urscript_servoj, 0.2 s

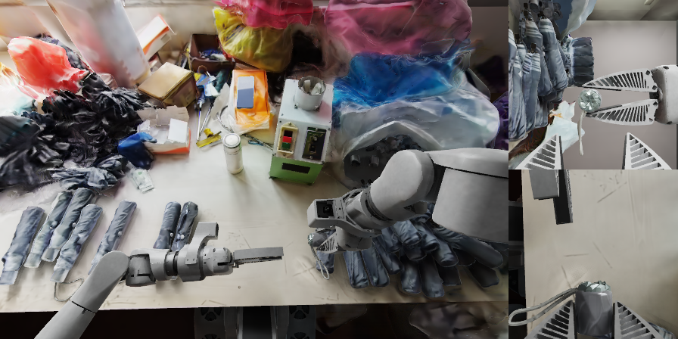R joints 61 -59 -129 -134 62 -59 41, 366 -162 202, -2 15 -99, 100 -6 -3, 35. L joints 69 48 25 -98 -110 61 -31, 334 -47 194, 6 -100 7, -1 7 100, 59. Camera 242 16 798, 48 -2 -88, -2 -100 1
servoj([1.0642, -1.0255, -2.2556, -2.3472, 1.0775, -1.0308, 0.7175]) # right
rq_move(180) # right
servoj([1.2050, 0.8416, 0.4351, -1.7057, -1.9218, 1.0635, -0.5346]) # left
rq_move(129) # left

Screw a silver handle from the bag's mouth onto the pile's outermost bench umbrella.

servoj([1.0604, -1.0095, -2.2425, -2.3694, 1.0886, -1.0258, 0.7067]) # right
rq_move(255) # right
servoj([1.1657, 0.8331, 0.4887, -1.6737, -1.9254, 1.0617, -0.5478]) # left
rq_move(128) # left
